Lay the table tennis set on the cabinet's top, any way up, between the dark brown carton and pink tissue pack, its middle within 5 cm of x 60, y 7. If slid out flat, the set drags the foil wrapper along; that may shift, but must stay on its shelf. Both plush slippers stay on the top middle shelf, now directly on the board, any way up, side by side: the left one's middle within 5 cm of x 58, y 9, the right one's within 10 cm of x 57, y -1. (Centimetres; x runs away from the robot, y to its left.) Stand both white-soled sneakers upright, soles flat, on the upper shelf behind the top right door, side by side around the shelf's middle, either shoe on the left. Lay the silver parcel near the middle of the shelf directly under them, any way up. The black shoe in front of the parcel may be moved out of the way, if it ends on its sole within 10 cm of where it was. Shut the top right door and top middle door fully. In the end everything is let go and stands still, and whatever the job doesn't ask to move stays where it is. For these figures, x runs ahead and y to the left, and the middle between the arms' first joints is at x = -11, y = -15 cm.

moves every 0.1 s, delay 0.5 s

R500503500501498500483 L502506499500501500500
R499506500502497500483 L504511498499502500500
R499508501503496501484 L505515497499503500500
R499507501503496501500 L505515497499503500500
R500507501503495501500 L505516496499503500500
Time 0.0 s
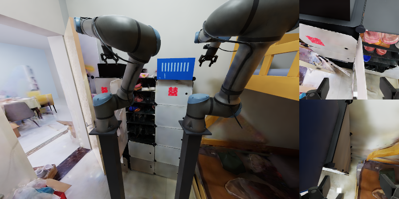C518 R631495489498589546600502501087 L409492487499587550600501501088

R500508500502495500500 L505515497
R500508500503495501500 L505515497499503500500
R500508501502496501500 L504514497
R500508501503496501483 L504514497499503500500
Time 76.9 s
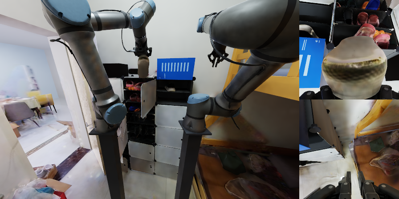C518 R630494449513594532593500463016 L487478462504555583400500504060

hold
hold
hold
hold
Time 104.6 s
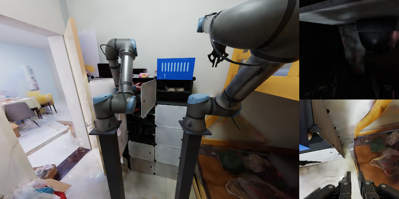C518 R630494449513594532593500463016 L499573537560496580420500560064

L509501514
L509501514
L509501514
L508501513
L509501513
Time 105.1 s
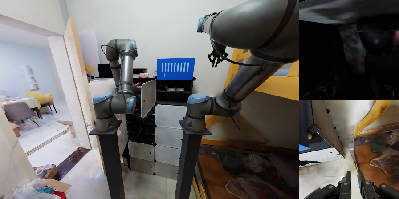C518 R630494449513594532593500463016 L500573539561496579420500561064

L509501513
L510501514
L509501514
L509501514
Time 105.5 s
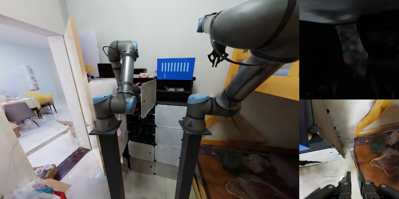C518 R630494449513594532593500463016 L504573545561496579420500561064

L509501513
L508501512
L506501508
L504500508
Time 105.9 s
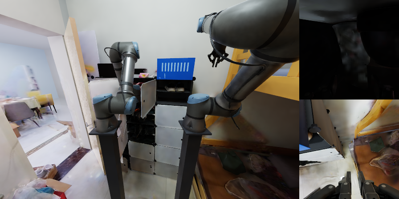C518 R630494449513594532593500463016 L507573549561496579420500561064

L505500507
L505500509
L506501508
L505501508
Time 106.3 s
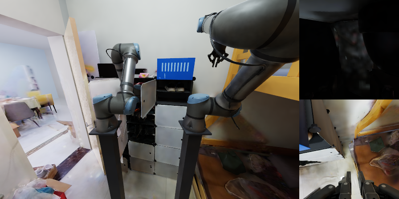C518 R630494449513594532593500463016 L510573554561496579420500561064

L504501507
L503501506
L503501505
L502501505
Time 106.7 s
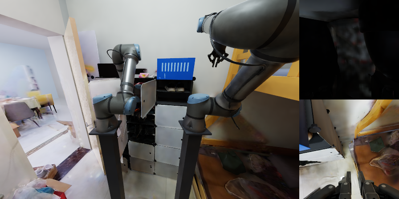C518 R630494449513594532593500463016 L512573556561496579420500561064

L501500505
L501500505
L501500504
L501501504
